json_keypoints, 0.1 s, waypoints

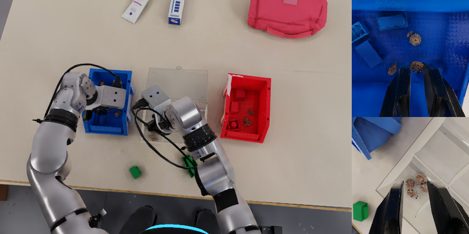R 303 92 51, 5 45 -89, 67 -68 -31, 25. L 333 233 42, 0 -17 -98, -100 -7 1, 13. Camera 112 6 767, 30 4 -95, 13 -99 0
{"right": {"points": [297.5, 37.5, 157.4, 288.1, 107.2, 57.6, 318.2, 76.9, 43.6]}, "left": {"points": [332.5, 253.9, 160.5, 316.5, 232.0, 42.5, 349.0, 234.2, 42.2]}}

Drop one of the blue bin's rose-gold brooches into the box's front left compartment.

{"right": {"points": [317.9, 11.0, 187.4, 313.0, 81.6, 87.9, 340.8, 48.3, 73.4]}, "left": {"points": [320.2, 242.8, 175.4, 309.2, 220.7, 57.5, 329.2, 221.7, 57.2]}}
